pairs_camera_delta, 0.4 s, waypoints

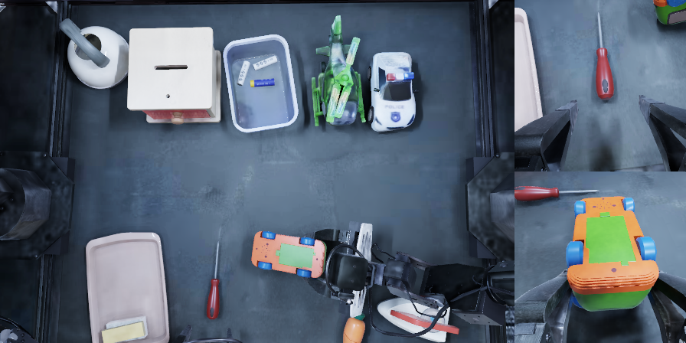R 90 153 686, -79 -9 61, 17 -98 9, 60. L -87 289 674, 8 -60 80, 100 8 -5, 64. Camera 749, -4 -11 -99

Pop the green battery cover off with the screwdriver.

R: position x=-3 y=+3 z=+2 rotation rx=-0.5 ry=-0.4 rz=+0.3 grip=-41 | L: position x=+0 y=+0 z=+0
